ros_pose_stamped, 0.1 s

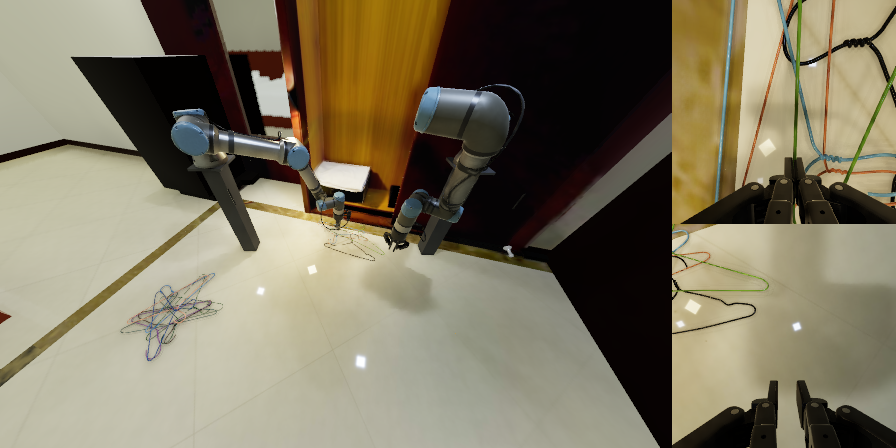R -233 -292 293, 10 4 -99, -51 -85 -8, 20. L 158 3 49, 0 0 -100, -99 15 0, 4. Camera -891 -8 1075, 73 2 -68, 3 -100 0
right_pose: {position: {x: -0.2326, y: -0.2924, z: 0.2926}, orientation: {x: -0.962, y: 0.269, z: -0.045, w: 0.031}}
right_gripper: {position: 0.0199}
left_pose: {position: {x: 0.1576, y: 0.0032, z: 0.0491}, orientation: {x: -0.652, y: 0.758, z: 0.002, w: 0.001}}
left_gripper: {position: 0.0036}

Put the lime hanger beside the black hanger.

right_pose: {position: {x: -0.2323, y: -0.2925, z: 0.2926}, orientation: {x: -0.962, y: 0.268, z: -0.046, w: 0.031}}
right_gripper: {position: 0.0201}
left_pose: {position: {x: 0.1515, y: 0.0010, z: 0.0592}, orientation: {x: -0.652, y: 0.758, z: 0.000, w: 0.000}}
left_gripper: {position: 0.0000}
